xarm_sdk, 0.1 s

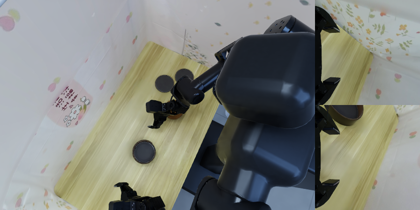R 349 37 56, 59 38 -72, 54 -84 0, 106. L 278 438 164, 67 38 -64, 49 -87 0, 107. Camera 185 221 1087, 14 -25 -96, -88 -48 0
right.set_servo_cartesian([349.5, 37.0, 55.9, -179.8, -44.3, 32.8])
right.set_gripper_position(842)
left.set_servo_cartesian([278.4, 437.8, 163.5, 179.7, -50.2, 29.7])
left.set_gripper_position(845)

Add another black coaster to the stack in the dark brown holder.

right.set_servo_cartesian([355.1, 17.8, 54.5, -179.6, -43.4, 30.2])
right.set_gripper_position(850)
left.set_servo_cartesian([278.4, 438.1, 163.5, 179.8, -50.3, 29.6])
left.set_gripper_position(850)
